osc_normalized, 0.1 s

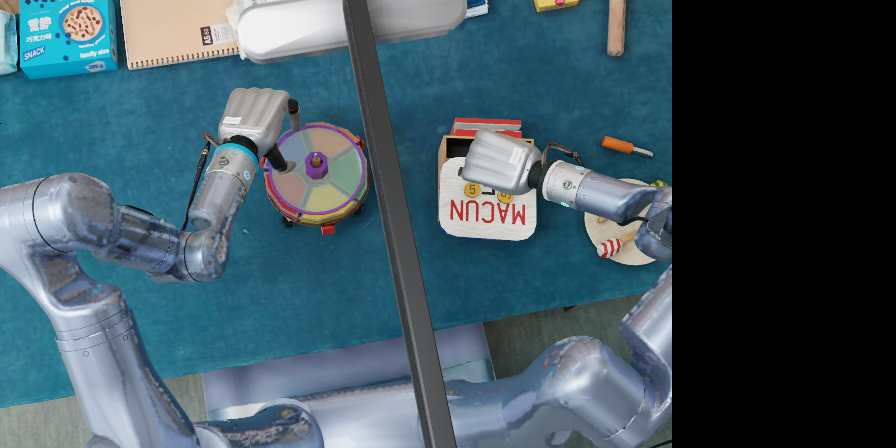R 357 -256 120, 2 -10 -99, 49 87 -8, 14, tips -8 105 112, -23 115 143, -29 85 92, -45 83 82, -60 78 70. L 417 44 221, -12 -47 -87, 96 -27 2, 49, tips -1 88 123, 15 128 146, 19 66 66, 34 65 59, 50 71 53. Camera -5 43 1221, 28 -4 -96, -15 -99 0

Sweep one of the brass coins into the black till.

[-0.018, 0.028, -0.006, 0.006, -0.023, 0.053, 0.75, 0.000, 0.000, 0.000, 0.000, 0.000, 0.000, 0.000, 0.000, 0.000, 0.000, 0.000, 0.000, 0.000, 0.000, 0.000, 0.000, 0.000, 0.000, 0.000, 0.000, 0.000, -0.17, 0.000, 0.000, 0.000, 0.000, 0.000, 0.000, 0.000, 0.000, 0.000, 0.000, 0.000, 0.000, 0.000, 0.000, 0.000]
